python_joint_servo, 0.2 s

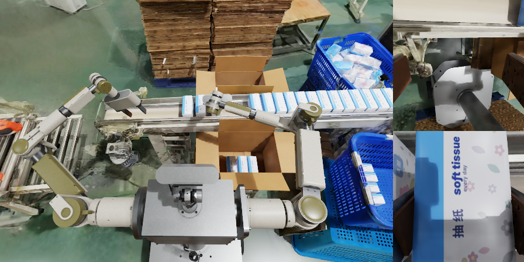R joints -2 79 -79 -121 -81 -110, 657 -122 73, 50 -5 -86, 0 -100 5, 55. L joints -13 41 -92 -109 81 -45, 541 309 146, 10 -33 -94, 1 -94 33, 83. Camera -143 -34 1091, 52 2 -86, 1 -100 -2
right.servo_j([-0.029, 1.377, -1.378, -2.104, -1.416, -1.924])
right.gripper.move(0.055)
left.servo_j([-0.224, 0.716, -1.612, -1.895, 1.420, -0.790])
left.gripper.move(0.083)

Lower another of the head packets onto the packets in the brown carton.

right.servo_j([0.001, 1.380, -1.376, -2.078, -1.426, -1.934])
right.gripper.move(0.042)
left.gripper.move(0.084)
